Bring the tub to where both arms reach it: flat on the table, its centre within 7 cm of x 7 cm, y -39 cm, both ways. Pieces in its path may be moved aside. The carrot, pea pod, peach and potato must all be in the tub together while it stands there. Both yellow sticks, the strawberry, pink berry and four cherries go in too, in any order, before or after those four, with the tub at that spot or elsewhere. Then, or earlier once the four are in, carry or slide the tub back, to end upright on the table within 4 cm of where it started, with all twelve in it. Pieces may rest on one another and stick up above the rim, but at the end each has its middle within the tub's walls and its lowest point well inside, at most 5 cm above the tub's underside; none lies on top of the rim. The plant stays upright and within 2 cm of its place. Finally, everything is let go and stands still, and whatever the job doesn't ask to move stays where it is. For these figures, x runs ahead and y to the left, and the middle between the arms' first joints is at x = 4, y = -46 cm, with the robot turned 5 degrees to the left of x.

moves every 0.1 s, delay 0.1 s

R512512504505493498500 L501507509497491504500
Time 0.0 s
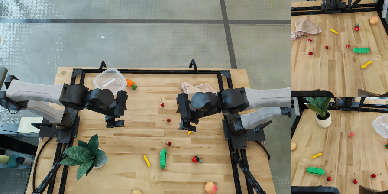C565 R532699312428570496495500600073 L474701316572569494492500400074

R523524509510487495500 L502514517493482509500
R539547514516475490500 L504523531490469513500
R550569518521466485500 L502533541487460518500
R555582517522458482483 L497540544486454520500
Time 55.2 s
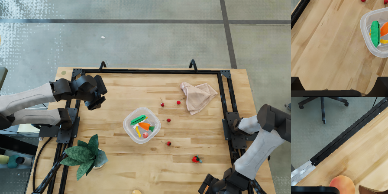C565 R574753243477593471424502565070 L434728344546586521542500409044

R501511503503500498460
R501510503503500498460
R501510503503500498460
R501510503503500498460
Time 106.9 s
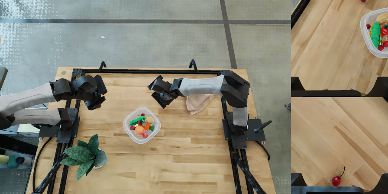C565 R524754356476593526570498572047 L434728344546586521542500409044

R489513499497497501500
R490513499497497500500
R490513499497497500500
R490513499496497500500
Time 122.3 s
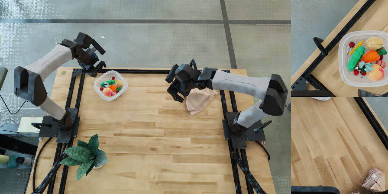C565 R539728358456587523548501588073 L419728392523595523566502425074

L505491497500502495500
L506491498501501495500
L506491500501501495500
L505491501502501496500
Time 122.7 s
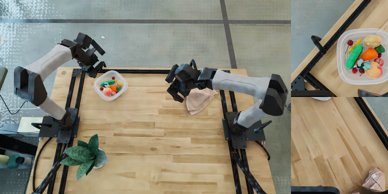C565 R539728358456587523548501588073 L419728390523595520565500424074

L504492501502501497500
L502494501
L501497501
hold
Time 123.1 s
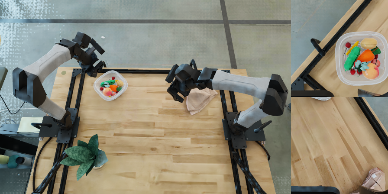C565 R539728358456587523548501588073 L420726391527594522564499423074

hold
hold
hold
hold
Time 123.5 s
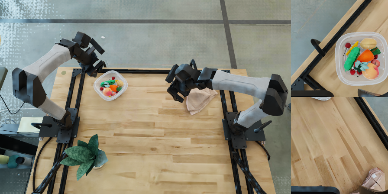C565 R539728358456587523548501588073 L421725391527594522564499423074

hold
hold
hold
hold
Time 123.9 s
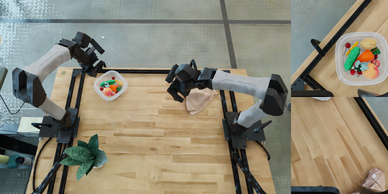C565 R539728358456587523548501588073 L421725391527594522564499423074

hold
hold
hold
hold
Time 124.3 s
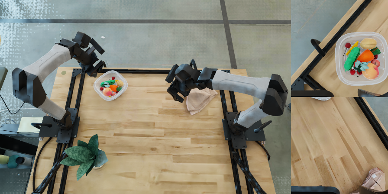C565 R539728358456587523548501588073 L421725391527594522564499423074

done
